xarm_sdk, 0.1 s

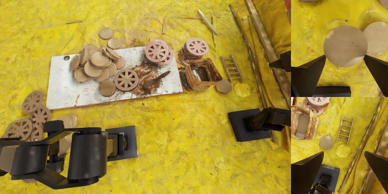R 212 -351 210, 28 8 -96, 25 -97 0, 86. L 29 540 56, 7 7 -100, 100 3 7, 76. Camera 14 189 609, 30 -3 -95, -13 -99 -1
right.set_servo_cartesian([212.1, -350.8, 210.5, -179.8, -17.0, 14.5])
right.set_gripper_position(850)
left.set_servo_cartesian([29.1, 540.0, 56.2, 175.9, -4.0, 91.8])
left.set_gripper_position(753)

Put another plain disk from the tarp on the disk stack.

right.set_servo_cartesian([212.1, -350.8, 210.4, -179.8, -17.0, 14.5])
right.set_gripper_position(848)
left.set_servo_cartesian([87.7, 518.3, 69.3, 176.7, -3.4, 76.8])
left.set_gripper_position(357)
